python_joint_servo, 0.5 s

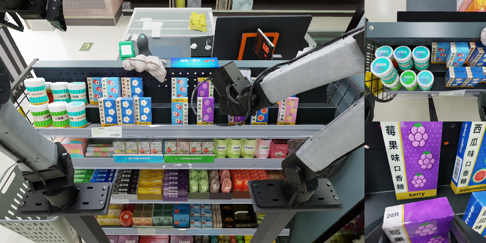R joints 41 75 26 -6 40 35, 279 -179 75, 76 -19 -62, -17 -98 10, 52. L joints 12 76 98 -83 6 12, 275 323 325, 50 0 -87, -1 -100 -1, 98. Camera -279 4 551, 71 -2 -70, -2 -100 0
right.servo_j([0.714, 1.313, 0.461, -0.101, 0.698, 0.611])
right.gripper.move(0.052)
left.servo_j([0.218, 1.326, 1.715, -1.449, 0.107, 0.204])
left.gripper.move(0.098)

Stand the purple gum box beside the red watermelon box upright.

right.servo_j([0.715, 1.320, 0.443, -0.050, 0.702, 0.611])
right.gripper.move(0.076)
